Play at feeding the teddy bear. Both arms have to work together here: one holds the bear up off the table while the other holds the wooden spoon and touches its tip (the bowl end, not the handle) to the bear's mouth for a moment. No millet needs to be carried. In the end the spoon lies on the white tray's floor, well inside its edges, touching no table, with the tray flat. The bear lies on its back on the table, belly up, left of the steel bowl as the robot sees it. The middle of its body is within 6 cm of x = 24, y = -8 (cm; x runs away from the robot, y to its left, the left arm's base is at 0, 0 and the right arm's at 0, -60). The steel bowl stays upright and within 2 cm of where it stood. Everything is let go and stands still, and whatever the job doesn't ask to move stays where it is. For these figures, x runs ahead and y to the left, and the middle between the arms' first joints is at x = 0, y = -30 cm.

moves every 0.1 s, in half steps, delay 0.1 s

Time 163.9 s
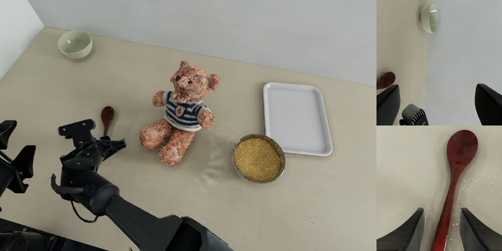C562 R435651317482573566596498529034 L412607302499529596501404529071

R502520510
R504520507
R502520508
R500516508
R500510508500500502486
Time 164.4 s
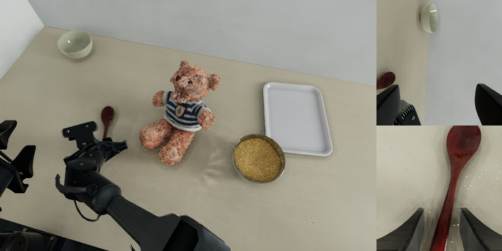C562 R435655317483574565596498528034 L412607302499529596501404529071

R499504506500500502486
R499500506500500502494
R499500506
R501500506
R501500506
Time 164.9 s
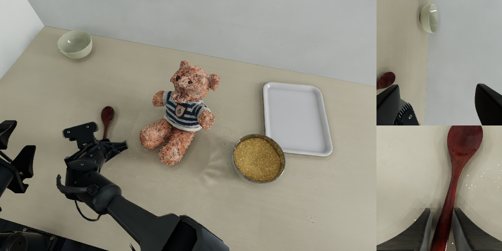C562 R435656317483574565596498528021 L412607302499529596501404529071

R501500506500500502479
R501500504500500502479
R499500502500500502488
R500502500498500500488
R500502498498500500488
